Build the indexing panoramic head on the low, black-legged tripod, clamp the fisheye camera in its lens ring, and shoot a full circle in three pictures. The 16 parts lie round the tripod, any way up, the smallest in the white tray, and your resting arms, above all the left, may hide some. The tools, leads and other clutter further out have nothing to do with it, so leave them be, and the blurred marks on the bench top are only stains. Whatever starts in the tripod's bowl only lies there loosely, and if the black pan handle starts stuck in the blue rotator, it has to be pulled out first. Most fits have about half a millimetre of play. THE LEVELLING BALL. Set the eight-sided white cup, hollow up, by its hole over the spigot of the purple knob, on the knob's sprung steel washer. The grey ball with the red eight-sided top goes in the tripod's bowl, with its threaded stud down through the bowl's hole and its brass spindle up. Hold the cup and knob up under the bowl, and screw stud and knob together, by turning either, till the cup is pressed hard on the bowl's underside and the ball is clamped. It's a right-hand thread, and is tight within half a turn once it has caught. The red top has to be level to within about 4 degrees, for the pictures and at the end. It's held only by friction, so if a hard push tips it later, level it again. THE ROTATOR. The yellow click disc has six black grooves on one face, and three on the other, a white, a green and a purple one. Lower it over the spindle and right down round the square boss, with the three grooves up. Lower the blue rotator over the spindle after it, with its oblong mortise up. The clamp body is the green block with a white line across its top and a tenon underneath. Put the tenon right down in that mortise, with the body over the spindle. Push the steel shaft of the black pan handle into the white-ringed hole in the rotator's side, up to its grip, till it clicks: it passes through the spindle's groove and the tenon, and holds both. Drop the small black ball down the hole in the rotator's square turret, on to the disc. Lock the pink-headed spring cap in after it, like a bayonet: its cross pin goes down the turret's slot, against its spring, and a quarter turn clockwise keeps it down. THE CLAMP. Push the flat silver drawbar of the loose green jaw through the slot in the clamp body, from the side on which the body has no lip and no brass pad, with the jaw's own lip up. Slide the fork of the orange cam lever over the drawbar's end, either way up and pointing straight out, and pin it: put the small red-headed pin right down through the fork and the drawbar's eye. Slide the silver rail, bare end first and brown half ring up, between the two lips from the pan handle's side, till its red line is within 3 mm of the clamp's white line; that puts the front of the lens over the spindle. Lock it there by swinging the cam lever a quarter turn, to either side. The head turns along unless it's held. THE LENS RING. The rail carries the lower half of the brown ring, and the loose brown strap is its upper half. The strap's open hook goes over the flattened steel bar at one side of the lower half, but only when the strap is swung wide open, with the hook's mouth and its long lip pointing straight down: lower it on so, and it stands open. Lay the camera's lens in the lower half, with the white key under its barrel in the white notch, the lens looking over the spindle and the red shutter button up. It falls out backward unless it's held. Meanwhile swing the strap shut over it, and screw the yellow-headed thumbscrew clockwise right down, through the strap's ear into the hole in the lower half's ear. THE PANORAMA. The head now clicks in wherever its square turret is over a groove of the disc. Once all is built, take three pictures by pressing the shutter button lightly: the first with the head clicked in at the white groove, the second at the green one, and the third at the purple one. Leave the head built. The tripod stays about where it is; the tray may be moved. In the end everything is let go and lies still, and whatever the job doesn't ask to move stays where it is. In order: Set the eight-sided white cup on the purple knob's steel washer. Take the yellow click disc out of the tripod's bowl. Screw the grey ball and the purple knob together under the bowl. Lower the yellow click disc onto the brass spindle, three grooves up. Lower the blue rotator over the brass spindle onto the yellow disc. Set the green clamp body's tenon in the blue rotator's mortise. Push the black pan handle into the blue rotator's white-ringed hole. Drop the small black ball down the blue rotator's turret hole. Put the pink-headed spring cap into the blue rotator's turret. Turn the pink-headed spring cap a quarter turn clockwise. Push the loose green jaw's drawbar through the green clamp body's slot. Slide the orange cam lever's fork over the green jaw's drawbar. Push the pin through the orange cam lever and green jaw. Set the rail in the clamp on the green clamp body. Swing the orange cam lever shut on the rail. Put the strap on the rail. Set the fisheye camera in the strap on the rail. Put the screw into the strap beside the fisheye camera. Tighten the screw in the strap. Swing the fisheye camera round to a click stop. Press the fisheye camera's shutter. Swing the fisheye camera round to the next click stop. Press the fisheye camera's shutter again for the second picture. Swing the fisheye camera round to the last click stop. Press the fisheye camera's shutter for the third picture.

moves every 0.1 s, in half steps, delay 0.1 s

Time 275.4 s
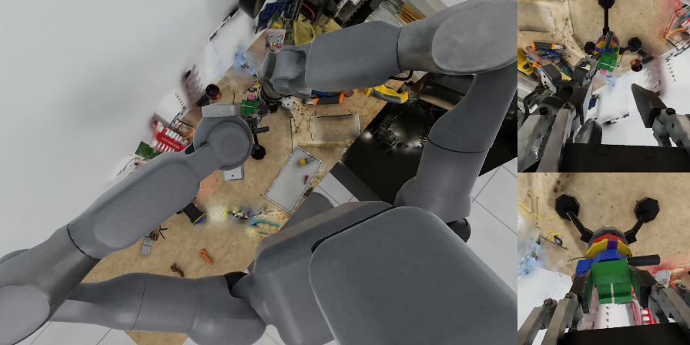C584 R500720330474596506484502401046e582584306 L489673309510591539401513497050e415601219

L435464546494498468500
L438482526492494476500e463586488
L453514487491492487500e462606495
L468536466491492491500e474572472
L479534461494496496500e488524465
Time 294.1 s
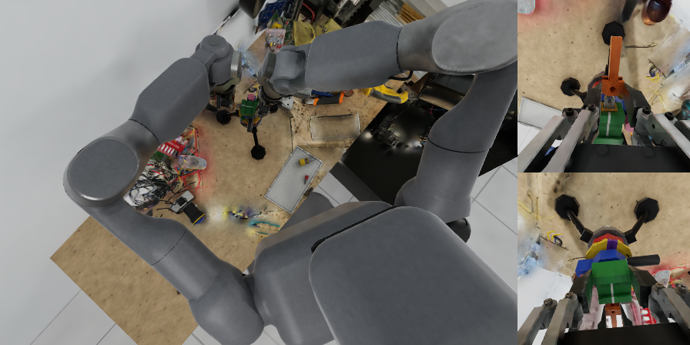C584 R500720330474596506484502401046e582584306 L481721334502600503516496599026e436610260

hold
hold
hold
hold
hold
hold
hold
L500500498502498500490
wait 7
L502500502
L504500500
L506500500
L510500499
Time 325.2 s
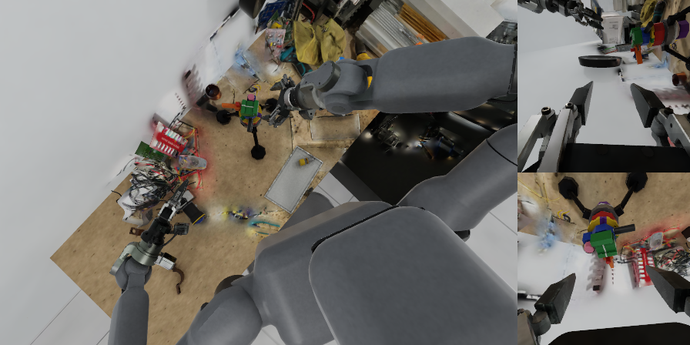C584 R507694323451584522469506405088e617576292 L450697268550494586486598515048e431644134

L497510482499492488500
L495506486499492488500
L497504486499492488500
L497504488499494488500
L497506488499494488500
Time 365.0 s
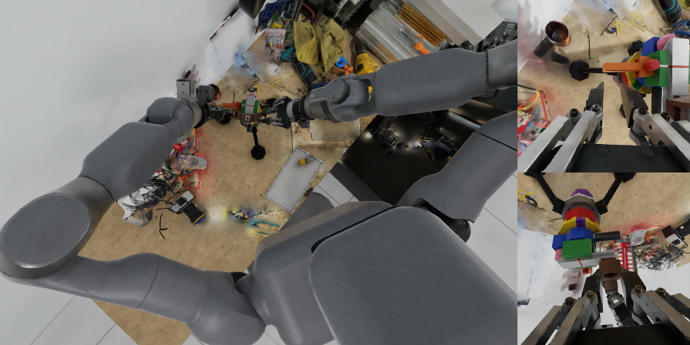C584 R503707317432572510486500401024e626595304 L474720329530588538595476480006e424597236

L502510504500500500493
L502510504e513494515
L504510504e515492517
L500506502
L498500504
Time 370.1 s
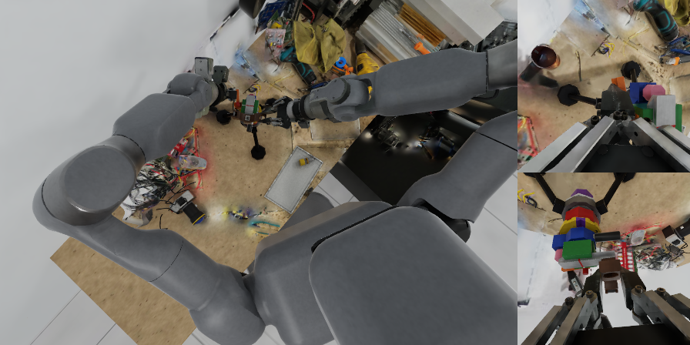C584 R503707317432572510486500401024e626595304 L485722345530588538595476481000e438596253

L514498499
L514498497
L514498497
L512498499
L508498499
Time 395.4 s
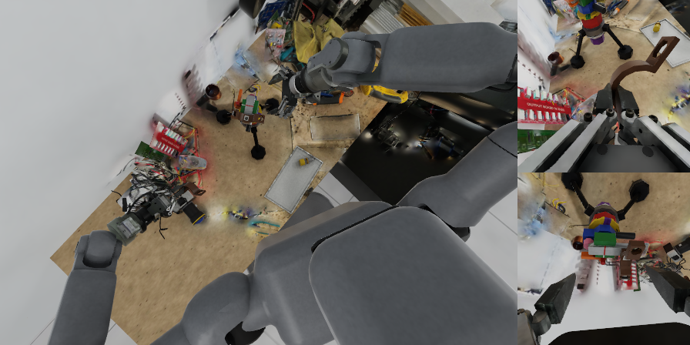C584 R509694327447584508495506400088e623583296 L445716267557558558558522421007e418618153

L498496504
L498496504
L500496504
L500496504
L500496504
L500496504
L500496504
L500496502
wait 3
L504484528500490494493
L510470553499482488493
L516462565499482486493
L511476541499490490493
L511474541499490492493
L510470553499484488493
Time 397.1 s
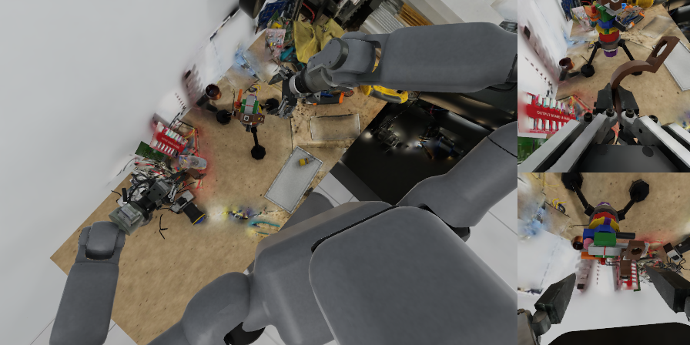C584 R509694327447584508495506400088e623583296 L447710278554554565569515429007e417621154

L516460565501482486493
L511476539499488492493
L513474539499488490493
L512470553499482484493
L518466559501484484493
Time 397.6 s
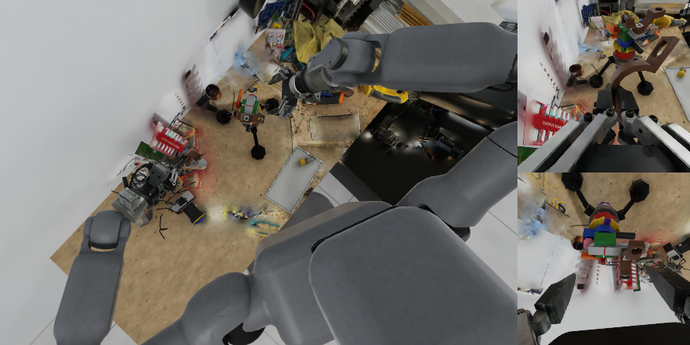C584 R509694327447584508495506400088e623583296 L449703291549549572580506440007e415626156

L522470555501482480493
L526472554500480474493
L531484542502482468493
L530490532504484466493
L530500524502484466493
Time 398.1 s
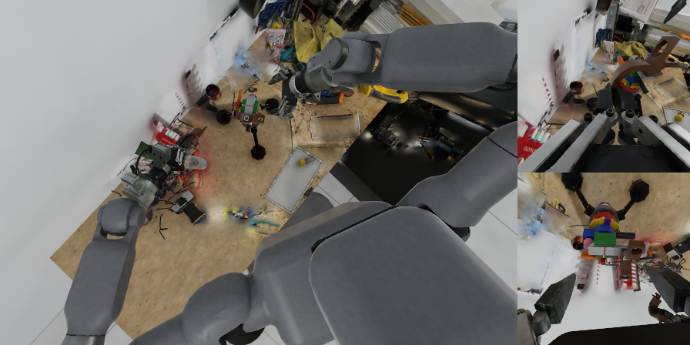C584 R509694327447584508495506400088e623583296 L455695305546537581588487455007e412634160

L532502524500484466493
L534502526500484466493
L534500526502484466493
L534500524502484466493
L532502524502484464493
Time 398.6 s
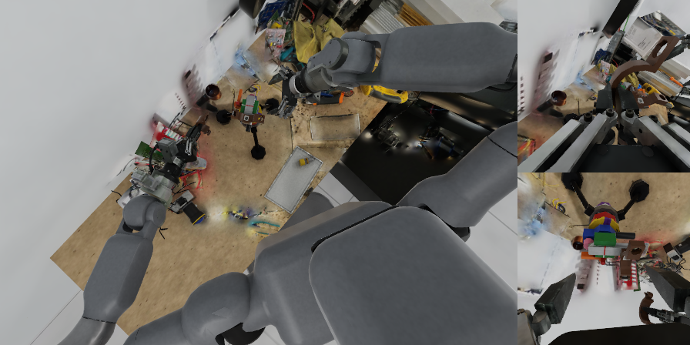C584 R509694327447584508495506400088e623583296 L462693313541520589586459470007e410643165

L534500524502484464493
L532502526502484466493
L534500526502484466493
L534502524502484466493
L523502513501492478493
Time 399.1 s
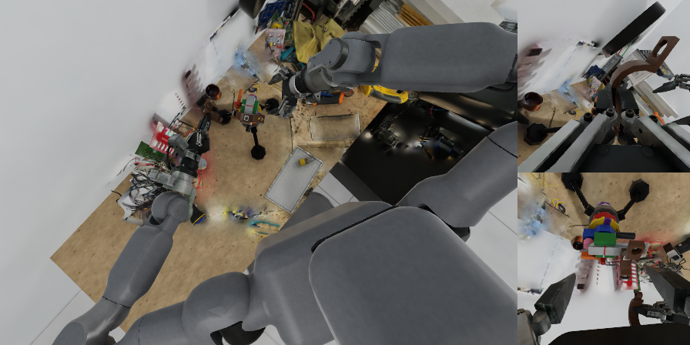C584 R509694327447584508495506400088e623583296 L469692321530505595573434480007e409655171

L521504511499494482493
L515502515501490480493
L521500515501490478493
L514506507499494486493
L512506505499496490493
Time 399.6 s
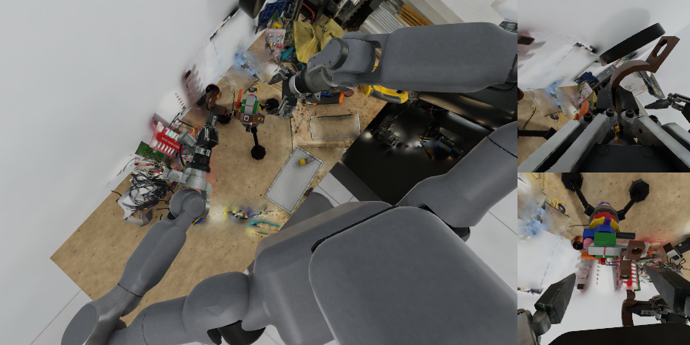C584 R509694327447584508495506400088e623583296 L472691324525501597564425484007e409664176

L508510505499496490493
L510512505499496490493
L506514506499494490493
L506516504499496492493
L504518502
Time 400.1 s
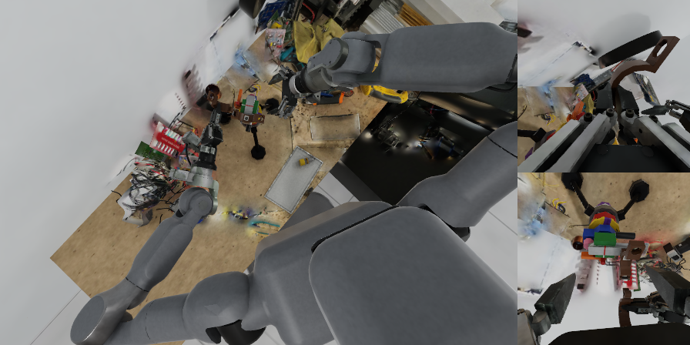C584 R509694327447584508495506400088e623583296 L475692325521498598557419486007e410669178

L500516502
L500510500
L502506498
L502504498
L502504498
L502504498
hold
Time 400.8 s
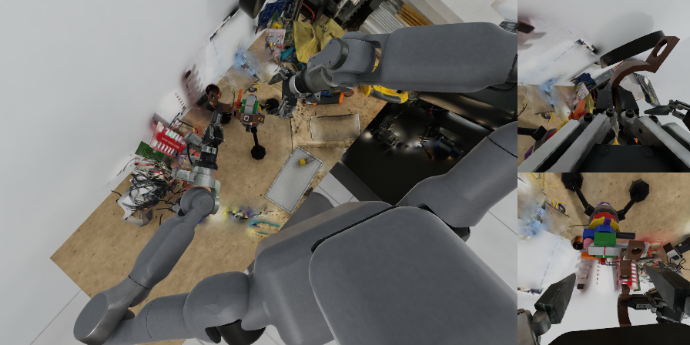C584 R509694327447584508495506400088e623583296 L474694326521498598557419487007e411670179

hold
hold
hold
L500504500
L502508500
L500506500
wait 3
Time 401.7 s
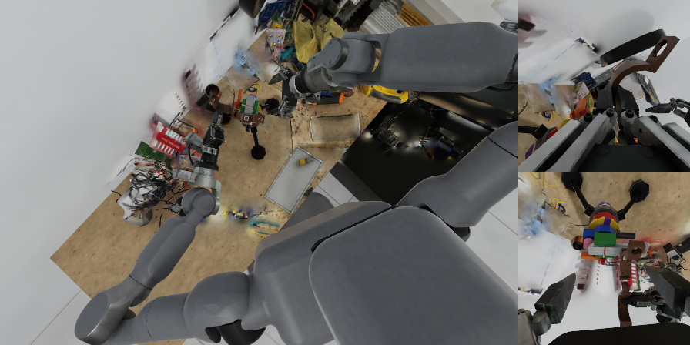C584 R509694327447584508495506400088e623583296 L475695325521498598557419487007e411671179

hold
L498502500
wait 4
L500502500
L500504500502498500493
L500506500
L504508498
L502506500
L502506500
L502506500
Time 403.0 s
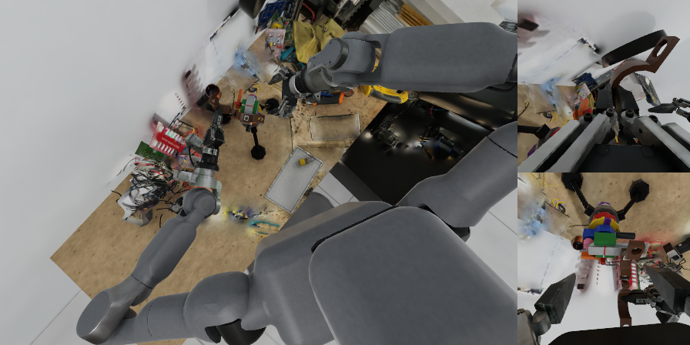C584 R509694327447584508495506400088e623583296 L474697325520498598557419487007e411672179

L502508500e507514491
L502508500e509516491
L500506500
L500504502
L502504502
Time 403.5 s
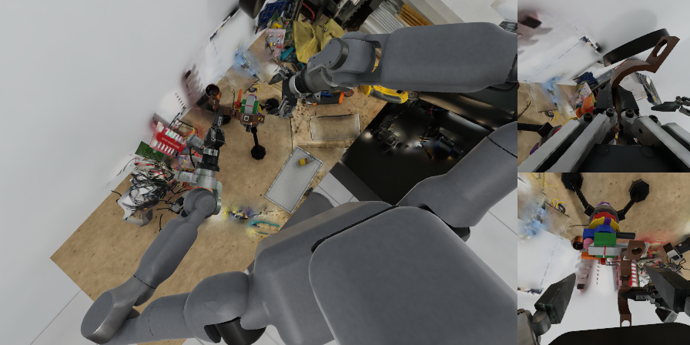C584 R509694327447584508495506400088e623583296 L474699325520498598557419487007e412674178

L502506500
L502506500
L500506500
L500506500
L502508500e509514491
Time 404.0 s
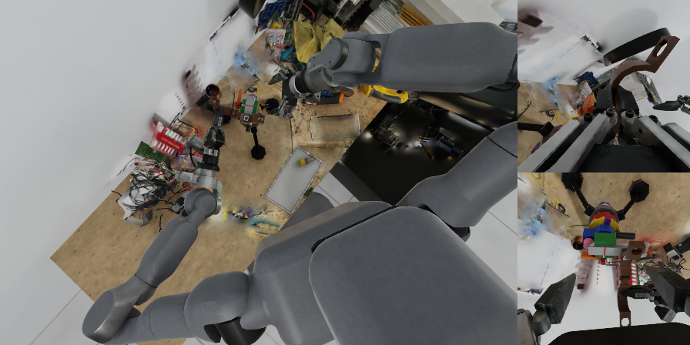C584 R509694327447584508495506400088e623583296 L474700325520498598557419486007e413675178

L502508500e509516491
L500504502
hold
hold
hold
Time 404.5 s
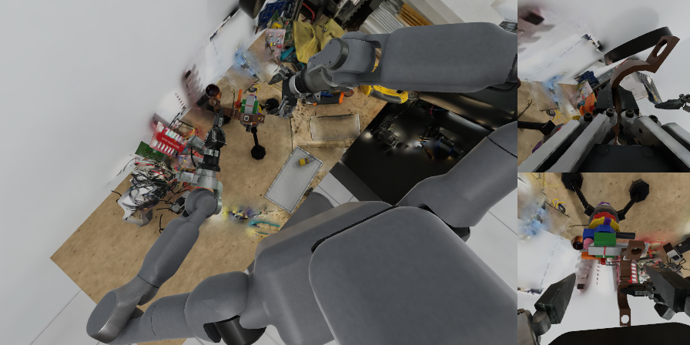C584 R509694327447584508495506400088e623583296 L475701325520497598557419486007e414677177

hold
L500500500500500500514
L500500500500500500512
L500500500500500500510
hold
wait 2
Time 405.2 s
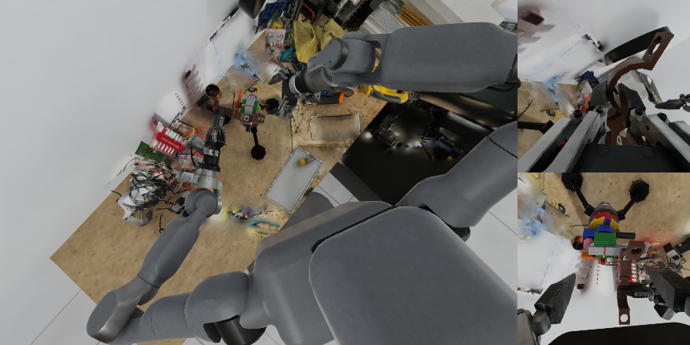C584 R509694327447584508495506400088e623583296 L475701325520498598557419486017e414676177

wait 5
L497500490
L497500482
L491504456498500500500
L490508437496500500500
L489516429492500503500
L493520428488498501500
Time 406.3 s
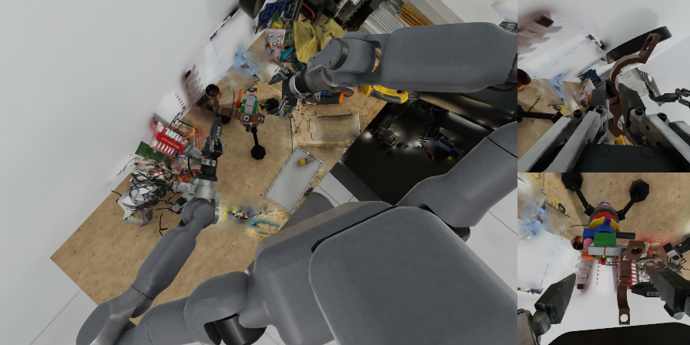C584 R509694327447584508495506400088e623583296 L472702316520500598558420488017e412668171

L493522430488498501500
L497522430488500501540
L493526428488498501540
L493526428488498501540
L499518454492500501526
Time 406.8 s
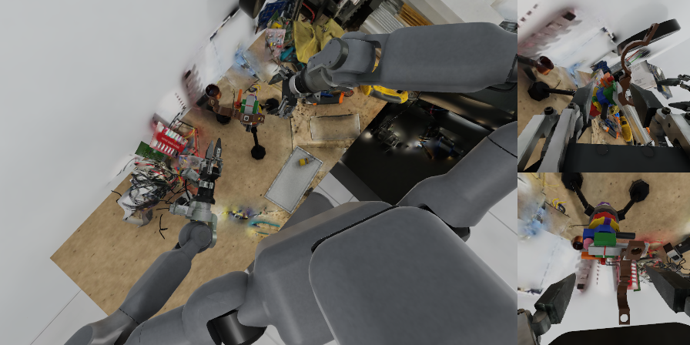C584 R509694327447584508495506400088e623583296 L469708297517510598560420498057e410650165

L495516454492500501515
L490520443490498501507
L487530429486496503500
L495518454490498501500
L493518454490498501500
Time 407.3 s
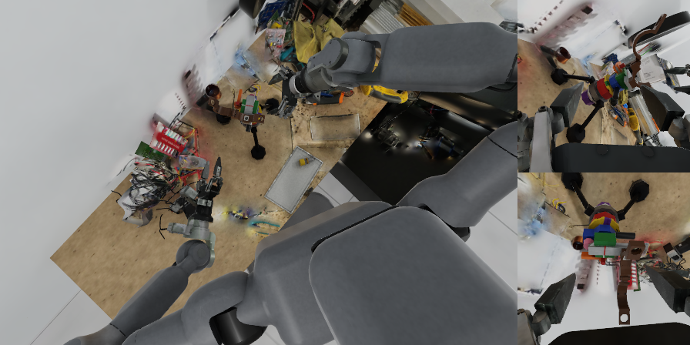C584 R509694327447584508495506400088e623583296 L467713286516518597562421504072e410637163

L488522443488498501500
L485532429484498501500
L491518454490498501500
L489520457490498503500
L484524445488498503500
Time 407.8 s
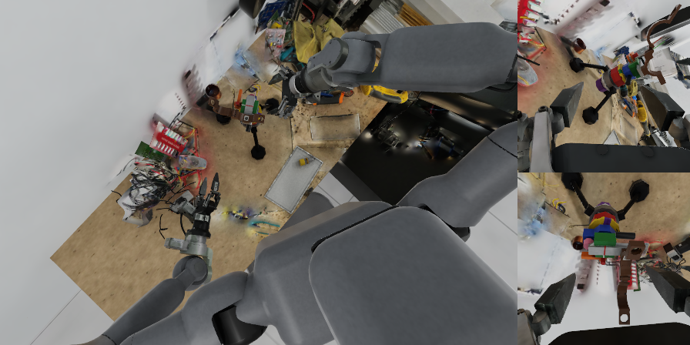C584 R509694327447584508495506400088e623583296 L464718273514528595563423513072e411626164

L478528433486496503500
L485516459492496503500
L481520461490498503500
L475526450486498503500
L468534436482496503500
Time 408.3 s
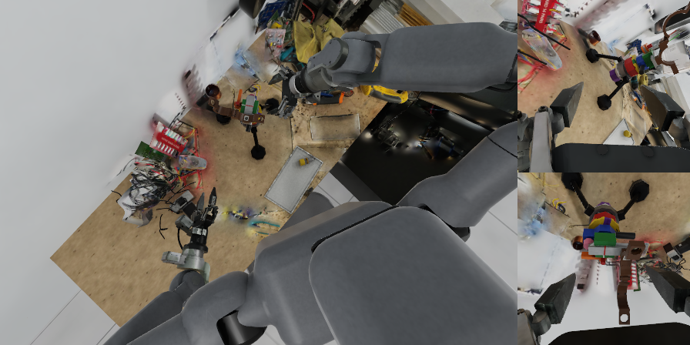C584 R509694327447584508495506400088e623583296 L459724260512537592564426521072e413619162

L483524459488496503500
L479526461488496503500
L473532454486496503500e515478483
L462540440480496503500e521472479
L474522466488498503500
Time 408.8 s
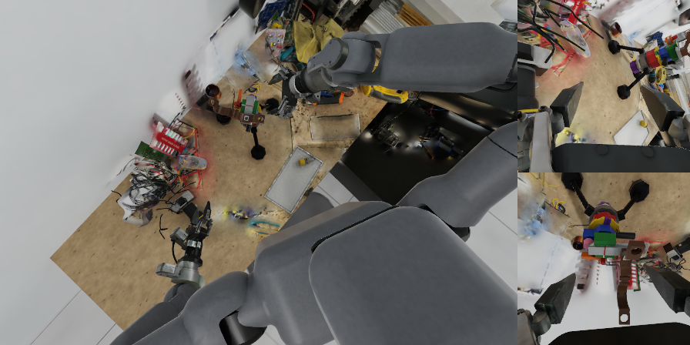C584 R509694327447584508495506400088e623583296 L454732248509549586565431532072e416613161

L468524470488498505500
L462534464484496505500
L449542455478494505500e517482483
L468524472486496503500e517490477
L464522478488496505500
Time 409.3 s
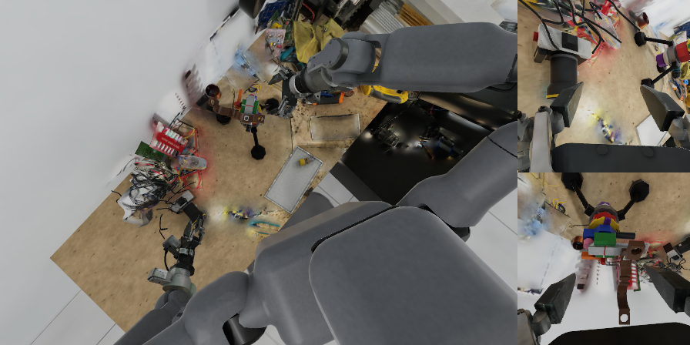C584 R509694327447584508495506400088e623583296 L445739240505561579566439543072e419609159

L460532475484496505500
L454534475484496505500
L465524482488498505500
L471522488490498503500e505504488
L476520494492498503500e505508486
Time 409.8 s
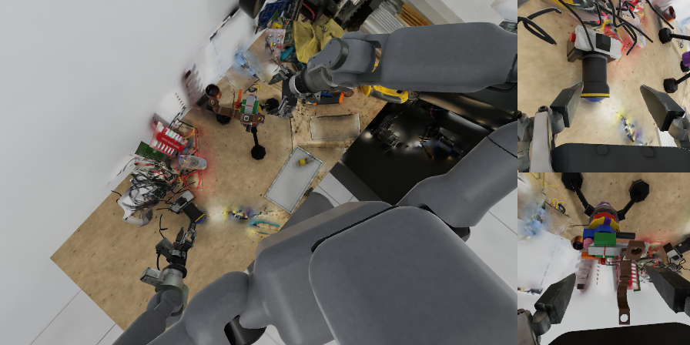C584 R509694327447584508495506400088e623583296 L438746235502569572567445551072e420608158

L478516497494498502500
L486514497496498502500
L486512499496498502500
L488510501
L490506503498500500500
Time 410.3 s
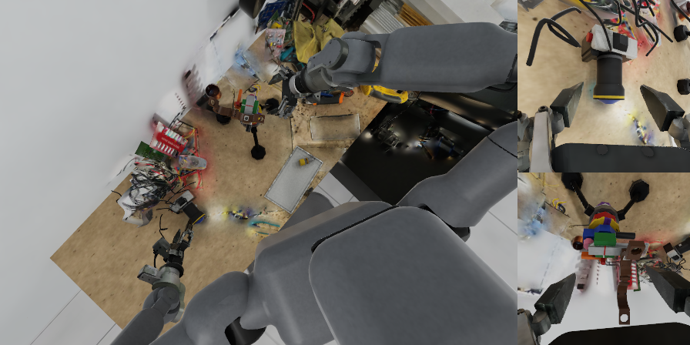C584 R509694327447584508495506400088e623583296 L434751233500573568567449554072e420610156

L492506503
L492508507
L494510506498498502500
L494504506
L498498506
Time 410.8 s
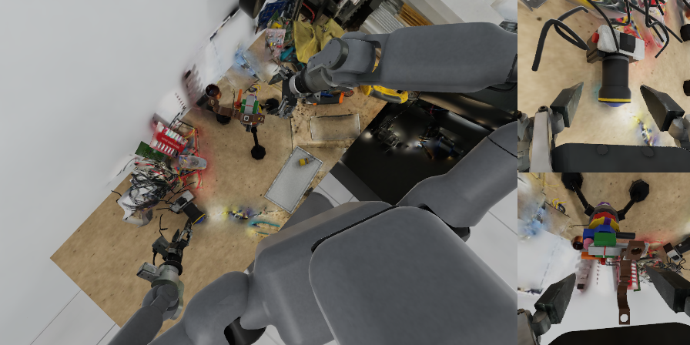C584 R509694327447584508495506400088e623583296 L433753234499574567567451555072e419611156

L500498504
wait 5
L504504506
L507508510500498500500
L511516521502496500500
L514522529
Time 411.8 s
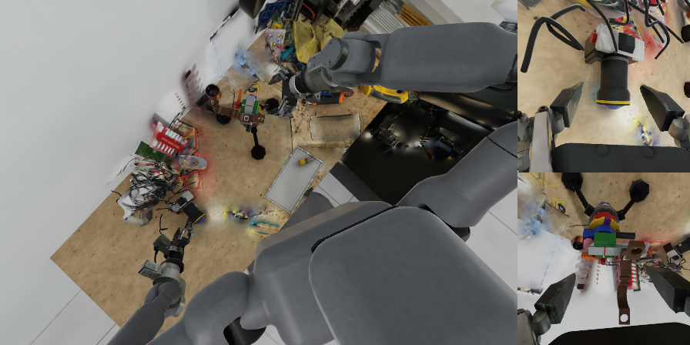C584 R509694327447584508495506400088e623583296 L433754235498574567567451556072e418613157

L512528531500498500500
L502530532
L497518522
L495516518
L493520518
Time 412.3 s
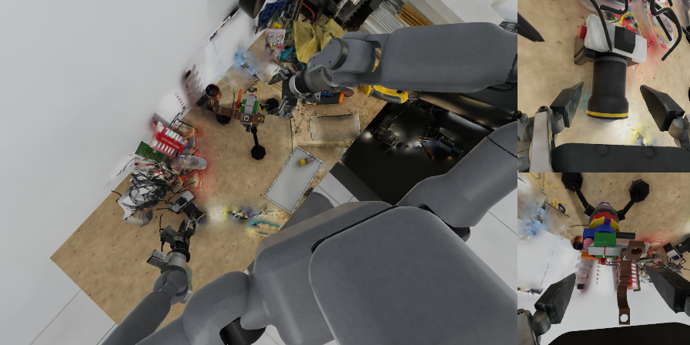C584 R509694327447584508495506400088e623583296 L436760242497574567566451557072e414623158

L497520520
L495512512
L495510508
L495512508
L497512510
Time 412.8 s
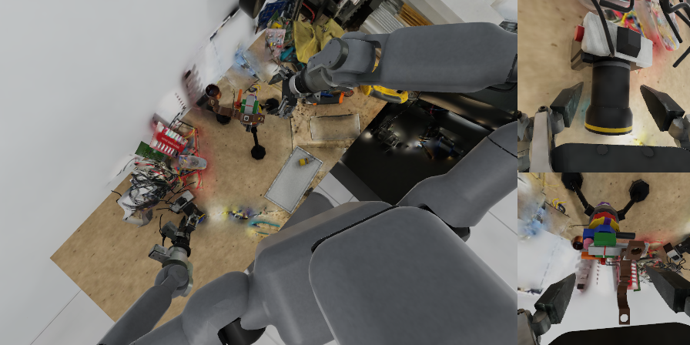C584 R509694327447584508495506400088e623583296 L435764245497574567566451557072e413628159

L497510508
L497508508
L496506504
L496506506
L496506506
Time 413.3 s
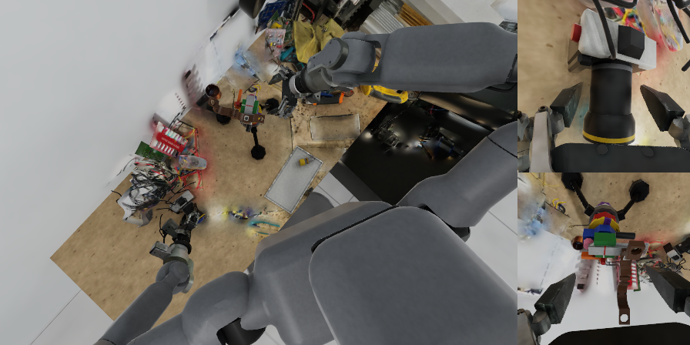C584 R509694327447584508495506400088e623583296 L435766247497574567566451557072e412630160

L496504504
hold
hold
hold
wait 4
L500500500502500500460
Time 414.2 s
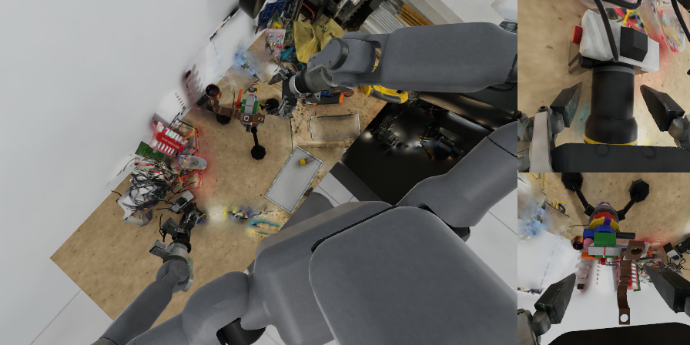C584 R509694327447584508495506400088e623583296 L435767248497574567566451557072e412631161

L502500500502500500460
L502502498500498500460
L502502496498500500460
L502502496498500500460
L502502496498500500460
